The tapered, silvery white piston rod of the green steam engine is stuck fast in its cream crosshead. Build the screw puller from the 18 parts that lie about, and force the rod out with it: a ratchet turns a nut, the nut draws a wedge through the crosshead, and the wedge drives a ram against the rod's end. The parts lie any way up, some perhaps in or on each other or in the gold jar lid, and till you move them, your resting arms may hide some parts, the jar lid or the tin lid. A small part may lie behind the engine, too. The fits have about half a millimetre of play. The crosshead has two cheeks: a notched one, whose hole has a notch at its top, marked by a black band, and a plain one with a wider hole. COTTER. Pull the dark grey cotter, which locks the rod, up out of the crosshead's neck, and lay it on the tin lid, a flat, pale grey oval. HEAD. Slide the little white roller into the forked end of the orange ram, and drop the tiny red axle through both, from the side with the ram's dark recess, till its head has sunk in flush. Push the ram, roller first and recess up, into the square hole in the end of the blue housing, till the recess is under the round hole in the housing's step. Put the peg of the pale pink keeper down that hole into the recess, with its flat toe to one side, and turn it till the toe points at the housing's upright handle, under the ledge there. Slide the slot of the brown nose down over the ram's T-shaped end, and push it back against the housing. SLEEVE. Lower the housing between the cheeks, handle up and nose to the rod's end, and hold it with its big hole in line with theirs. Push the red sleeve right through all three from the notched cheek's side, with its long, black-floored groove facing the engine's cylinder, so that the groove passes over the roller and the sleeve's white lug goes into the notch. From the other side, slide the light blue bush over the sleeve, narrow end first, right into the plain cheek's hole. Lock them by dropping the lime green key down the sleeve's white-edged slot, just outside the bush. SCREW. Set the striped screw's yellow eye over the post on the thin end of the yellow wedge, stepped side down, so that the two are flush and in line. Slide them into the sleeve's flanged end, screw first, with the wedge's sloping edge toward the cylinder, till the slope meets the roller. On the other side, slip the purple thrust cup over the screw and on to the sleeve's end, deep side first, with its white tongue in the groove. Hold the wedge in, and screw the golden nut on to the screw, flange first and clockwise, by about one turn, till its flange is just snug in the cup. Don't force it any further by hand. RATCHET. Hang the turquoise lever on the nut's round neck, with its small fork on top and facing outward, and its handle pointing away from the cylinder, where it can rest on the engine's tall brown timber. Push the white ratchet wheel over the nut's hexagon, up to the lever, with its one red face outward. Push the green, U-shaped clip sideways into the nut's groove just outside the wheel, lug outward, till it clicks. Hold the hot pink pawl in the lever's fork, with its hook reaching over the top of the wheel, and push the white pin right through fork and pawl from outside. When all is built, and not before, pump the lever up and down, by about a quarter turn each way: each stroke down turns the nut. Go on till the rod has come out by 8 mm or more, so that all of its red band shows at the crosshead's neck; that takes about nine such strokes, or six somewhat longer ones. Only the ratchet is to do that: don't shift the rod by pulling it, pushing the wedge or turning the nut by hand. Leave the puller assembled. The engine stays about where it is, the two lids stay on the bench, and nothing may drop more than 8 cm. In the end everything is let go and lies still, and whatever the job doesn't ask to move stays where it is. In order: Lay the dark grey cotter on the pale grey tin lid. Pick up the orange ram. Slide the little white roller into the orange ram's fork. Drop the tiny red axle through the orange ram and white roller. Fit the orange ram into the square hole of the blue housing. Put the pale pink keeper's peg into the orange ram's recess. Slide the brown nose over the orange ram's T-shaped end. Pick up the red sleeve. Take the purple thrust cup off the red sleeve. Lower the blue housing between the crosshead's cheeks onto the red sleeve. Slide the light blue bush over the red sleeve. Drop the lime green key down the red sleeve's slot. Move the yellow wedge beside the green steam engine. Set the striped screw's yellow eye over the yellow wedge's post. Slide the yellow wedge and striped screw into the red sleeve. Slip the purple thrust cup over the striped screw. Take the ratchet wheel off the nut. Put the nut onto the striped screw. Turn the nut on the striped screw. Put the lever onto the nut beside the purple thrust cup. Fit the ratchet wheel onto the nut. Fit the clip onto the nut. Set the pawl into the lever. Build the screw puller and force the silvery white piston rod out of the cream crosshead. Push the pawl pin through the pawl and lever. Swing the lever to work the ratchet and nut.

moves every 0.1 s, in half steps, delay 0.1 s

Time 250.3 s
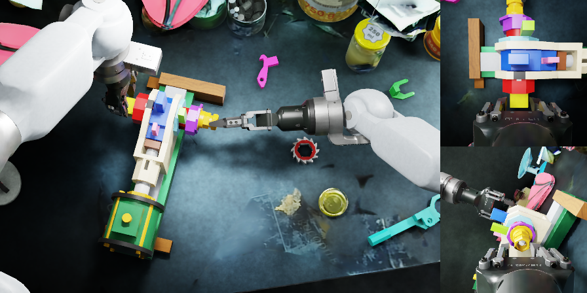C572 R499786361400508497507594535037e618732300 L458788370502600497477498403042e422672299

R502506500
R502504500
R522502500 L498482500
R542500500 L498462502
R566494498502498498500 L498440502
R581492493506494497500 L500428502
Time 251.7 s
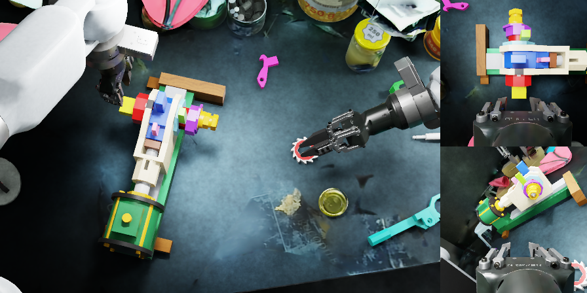C572 R548785343413539470501562579033e639707294 L458775370502600497477498403043e420665298

R611520445540470483500
R609522445540468483500
R609526443540468481500
R607526445540468483500 Le508490503
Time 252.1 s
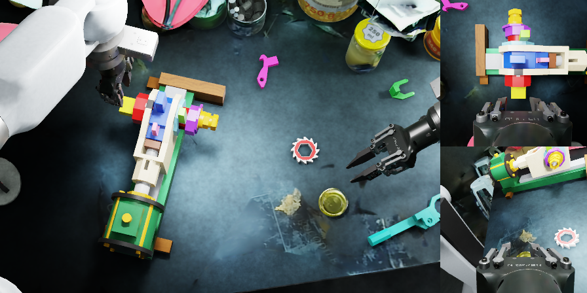C572 R568790334425557467490540591033e646699286 L458776370502600497477498403043e420665298

R605534445540468483500 Le508490503
R601540446538468483500 L500498504
R589540447533472485500 L500498504
R578542454531474485500
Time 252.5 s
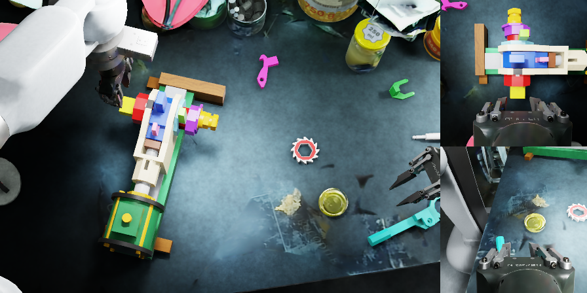C572 R590797325441575471472514595033e653690275 L458776370502600497478497403043e421664298

R559540461525478488500
R543536467521482492500
R522522480510490495500
R505506488
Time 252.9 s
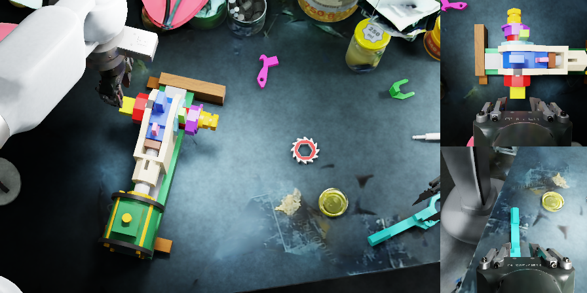C572 R602805318451584478459500591033e655684268 L458776370502600497477497403043e421664298

hold
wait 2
R487524493
R473546488
R471548482
